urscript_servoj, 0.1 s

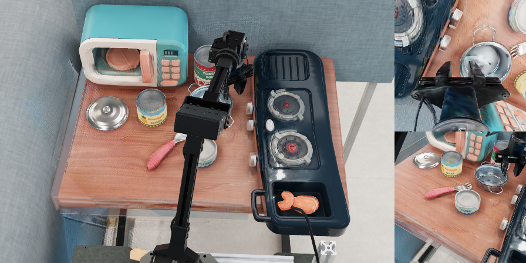R joints -9 39 -24 1 74 -43, 434 -66 58, -1 1 -100, -55 83 1, 28. Camera -374 -77 1102, 55 6 -83, 11 -99 0
servoj([-0.1554, 0.6768, -0.4213, 0.0214, 1.2994, -0.7488])
rq_move(117)

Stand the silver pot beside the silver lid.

servoj([-0.1530, 0.6799, -0.4371, 0.0222, 1.3033, -0.7496])
rq_move(122)
